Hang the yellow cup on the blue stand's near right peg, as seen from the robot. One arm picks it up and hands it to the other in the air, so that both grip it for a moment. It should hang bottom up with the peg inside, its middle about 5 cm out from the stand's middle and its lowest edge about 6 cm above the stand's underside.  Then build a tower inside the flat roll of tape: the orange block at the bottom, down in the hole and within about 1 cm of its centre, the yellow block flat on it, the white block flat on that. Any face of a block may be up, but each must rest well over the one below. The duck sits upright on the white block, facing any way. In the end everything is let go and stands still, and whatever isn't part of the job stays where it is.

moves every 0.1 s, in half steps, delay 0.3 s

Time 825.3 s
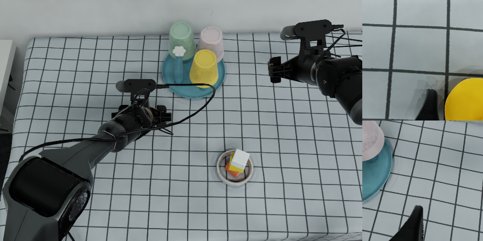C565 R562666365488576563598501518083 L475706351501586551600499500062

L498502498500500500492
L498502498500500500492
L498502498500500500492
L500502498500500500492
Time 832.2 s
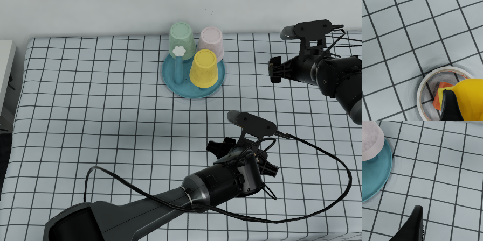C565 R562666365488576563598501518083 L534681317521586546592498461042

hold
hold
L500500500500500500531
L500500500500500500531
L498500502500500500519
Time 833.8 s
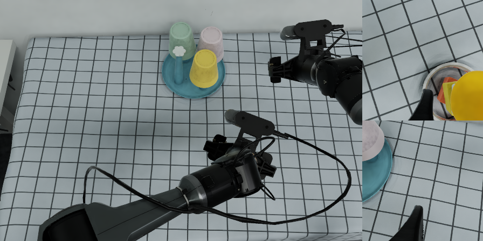C565 R562666365488576563598501518083 L531675315520586547592500462072

L462482464
L468486470
L475486475
L481486477
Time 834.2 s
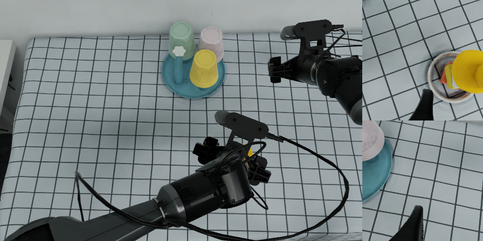C565 R562666365488576563598501518083 L525668309521586547592499461072

L483486479
L485488483
L483488483
L483490483
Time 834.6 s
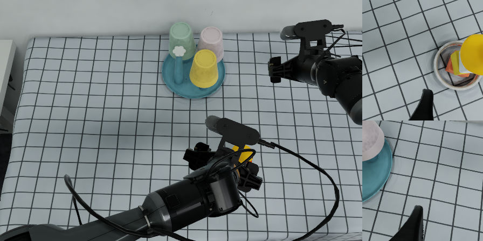C565 R562666365488576563598501518083 L522666307521586546592499461072

L487490485
L493492490
L494492494
L496494494
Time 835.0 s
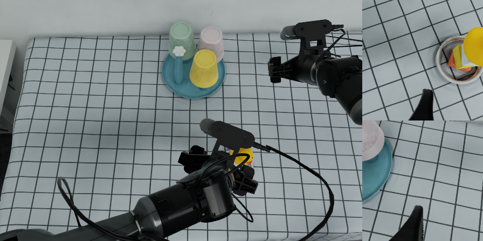C565 R562666365488576563598501518083 L520665305521586546592498461072

L496494494
L496496494
L498496496
hold
hold
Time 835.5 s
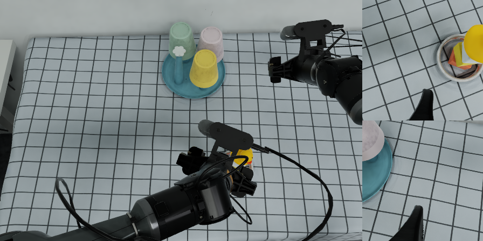C565 R562666365488576563598501518083 L519665304521586546592499461072

hold
hold
hold
hold
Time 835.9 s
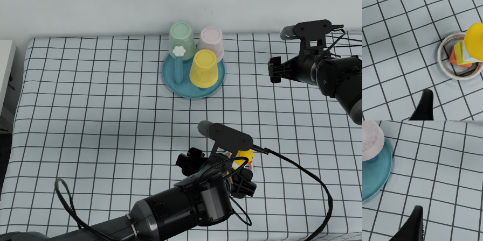C565 R562666365488576563598501518083 L519665304521586546592499461072

hold
hold
hold
hold
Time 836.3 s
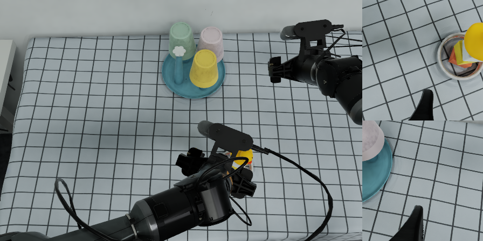C565 R562666365488576563598501518083 L519665304521586546592499461072

hold
hold
hold
hold
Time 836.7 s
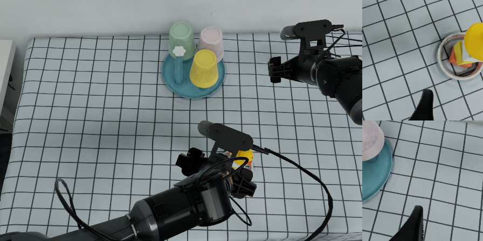C565 R562666365488576563598501518083 L519665304521586546592499461072

done
